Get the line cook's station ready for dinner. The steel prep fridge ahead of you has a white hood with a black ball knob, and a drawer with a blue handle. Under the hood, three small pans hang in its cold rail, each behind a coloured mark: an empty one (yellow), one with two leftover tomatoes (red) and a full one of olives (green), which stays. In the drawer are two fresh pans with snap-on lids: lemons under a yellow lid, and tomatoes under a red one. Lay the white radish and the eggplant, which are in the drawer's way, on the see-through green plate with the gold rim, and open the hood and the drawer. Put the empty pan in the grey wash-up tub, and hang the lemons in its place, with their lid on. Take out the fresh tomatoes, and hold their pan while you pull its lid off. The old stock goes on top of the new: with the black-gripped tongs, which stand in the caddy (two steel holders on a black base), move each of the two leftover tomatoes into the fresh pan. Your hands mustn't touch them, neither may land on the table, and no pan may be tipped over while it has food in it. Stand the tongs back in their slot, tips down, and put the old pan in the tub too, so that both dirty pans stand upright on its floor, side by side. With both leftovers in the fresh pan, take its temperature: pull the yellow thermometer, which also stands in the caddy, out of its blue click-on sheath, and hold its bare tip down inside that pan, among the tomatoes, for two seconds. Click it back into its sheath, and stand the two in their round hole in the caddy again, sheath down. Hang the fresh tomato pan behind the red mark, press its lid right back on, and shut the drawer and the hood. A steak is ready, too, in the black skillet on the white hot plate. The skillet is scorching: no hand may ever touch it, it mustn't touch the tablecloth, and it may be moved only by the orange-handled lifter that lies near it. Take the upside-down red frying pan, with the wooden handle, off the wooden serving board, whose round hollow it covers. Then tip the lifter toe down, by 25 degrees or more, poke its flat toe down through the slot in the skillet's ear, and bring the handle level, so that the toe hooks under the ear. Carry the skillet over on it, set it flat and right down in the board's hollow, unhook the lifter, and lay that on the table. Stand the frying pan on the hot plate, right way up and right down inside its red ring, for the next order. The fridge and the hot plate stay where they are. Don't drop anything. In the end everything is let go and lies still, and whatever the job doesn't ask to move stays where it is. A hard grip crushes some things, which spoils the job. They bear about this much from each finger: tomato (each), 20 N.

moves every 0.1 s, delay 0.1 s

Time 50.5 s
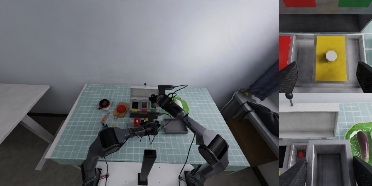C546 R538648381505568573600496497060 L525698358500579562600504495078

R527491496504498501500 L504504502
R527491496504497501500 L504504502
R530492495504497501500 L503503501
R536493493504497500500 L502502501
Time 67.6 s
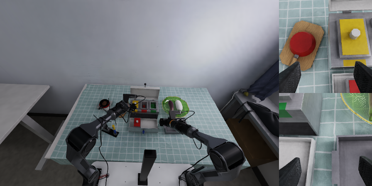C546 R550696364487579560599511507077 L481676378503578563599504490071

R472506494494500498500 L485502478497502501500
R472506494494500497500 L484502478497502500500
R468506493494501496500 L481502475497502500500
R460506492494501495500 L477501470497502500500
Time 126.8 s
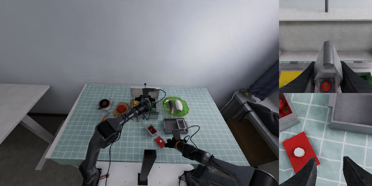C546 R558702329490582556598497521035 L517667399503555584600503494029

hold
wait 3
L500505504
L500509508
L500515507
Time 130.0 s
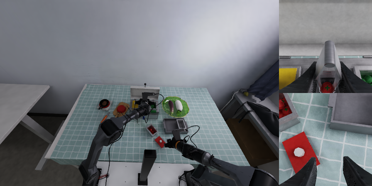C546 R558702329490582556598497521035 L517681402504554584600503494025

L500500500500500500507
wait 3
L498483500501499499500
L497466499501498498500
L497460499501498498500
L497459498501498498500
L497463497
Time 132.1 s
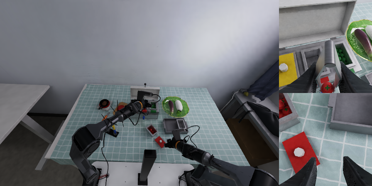C546 R558702329490582556598497521035 L516662377539558572590491458025

L513516466505520498500
L513521472506517500500
L513524477506515501500
L513523481506512501500
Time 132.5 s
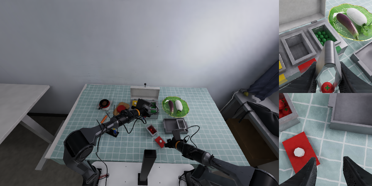C546 R558702329490582556598497521035 L518672367552557564580495440025

L513519484506511501500
L511516487505508501500
L508510492504505500500
L507509493503505499500
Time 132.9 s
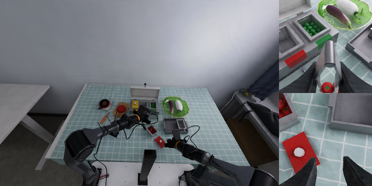C546 R558702329490582556598497521035 L520678362556556561573501432025

L507509494503504499500
L507509494502504499500
L507508494502504500500
L507507494501504500500
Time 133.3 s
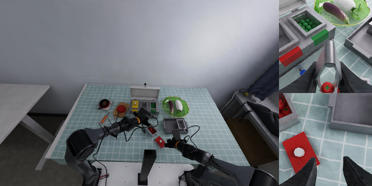C546 R558702329490582556598497521035 L521681361557555561571504430025

L507506494502504500500
L506506494502503499500
L506506494502503499500
L506504495
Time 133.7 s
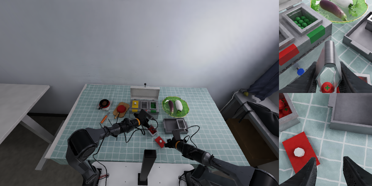C546 R558702329490582556598497521035 L521684360559555560569506427025

L505501497
L504499498
L504499498
L504499498
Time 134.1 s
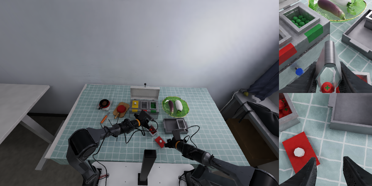C546 R558702329490582556598497521035 L521685359559555559568507427025

L504499498
L503500499
hold
hold
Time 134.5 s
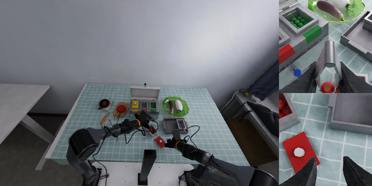C546 R558702329490582556598497521035 L522684359560554559568506427025

hold
hold
L508501493499503500500
L517502486499505500500
L523503481499507500500
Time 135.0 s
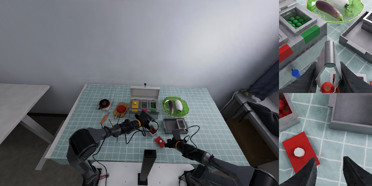C546 R558702329490582556598497521035 L524685357561554558566505425025

L526503481500508501500
L527501482500508500500
L527500483501508500500
L518504490501505500500
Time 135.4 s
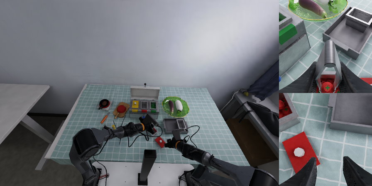C546 R558702329490582556598497521035 L532687349566555551559504419025

L509508497
L503511502
L501513502
L499514501
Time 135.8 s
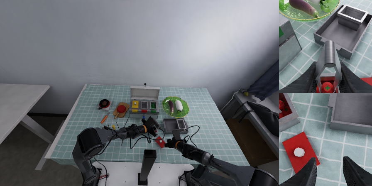C546 R558702329490582556598497521035 L535691348567555550557505418025

L499512501
L500510501
L500508502
L500508501
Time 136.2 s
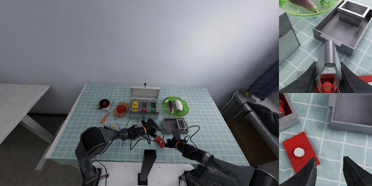C546 R558702329490582556598497521035 L535695348567555550557505418025

L499506501
L499504501
L499503501
L500502501
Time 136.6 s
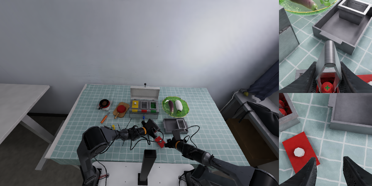C546 R558702329490582556598497521035 L535697348567555550557505418025

L499502501
L499502501499499500514
hold
L499501501500500500496
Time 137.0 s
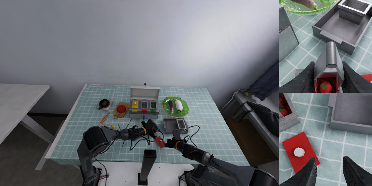C546 R558702329490582556598497521035 L535697348567555550557505418038

L499501501500500500490
hold
L498503500
L498503500
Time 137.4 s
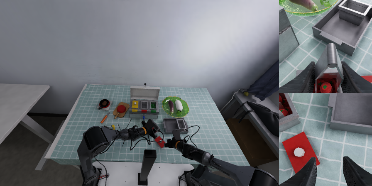C546 R558702329490582556598497521035 L535697348568554550557504418031

L499503500
L499503500
L498503500
L499503500
L499502500
L499502500
L499502500
L500502499
L500502499
L499502500
L499502500
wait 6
L501488501501500498500
L503475502502500497500
L503469501502500497500
L503464500502500497500
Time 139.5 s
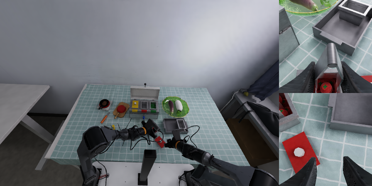C546 R558702329490582556598497521035 L534696348567555550557504418030

L505459502503500495500
L506455502504501494500
L506454502504501494500
L505455502504500495500
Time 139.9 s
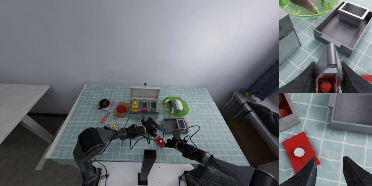C546 R558702329490582556598497521035 L534690348567556549557504418030

R500500499 L490462506504497496494
R499500499 L475469510503494497494
L465475512503493498487
L473480510502494498487
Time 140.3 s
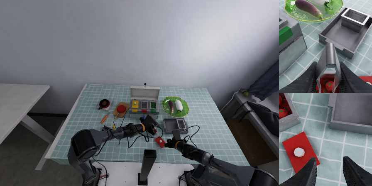C546 R558702329490582556598498521035 L528685350564556553561505421021

R491496511502501500535 L473477509503494497492
R482492522503502500535 L470471510504493496494
R475486531505504500520 L465468512505492495494
R481490523503503500500 L476472509505494496494
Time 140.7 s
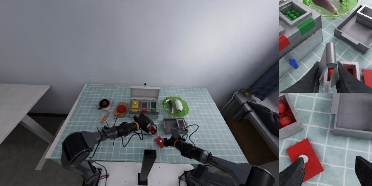C546 R553700334490581558598498519070 L517682353559556558568505427019

R482491524503503499500 L475474509505494496504
R480490527504503499500 L471474510505493496500
R475488533504504499500 L463472512505491496500
R482491524503503499500 L475475509504493496500
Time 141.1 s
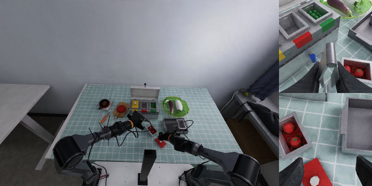C546 R547697343492579561599498515070 L506679357554555564574506433019

R482492524503503499500 L474477509504493496500
R480491526503503499500 L469478510504492497500
R476488532504504500500 L462477512504490497500
R483491523503503500500 L474479509504493497500
